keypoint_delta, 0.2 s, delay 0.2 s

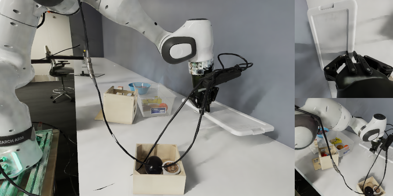R 243 249 600, 24 96 12, -90 26 -35, 25. Camera 366, 1 32 95, 100 -3 0

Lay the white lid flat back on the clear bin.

R450448548479507483523493502
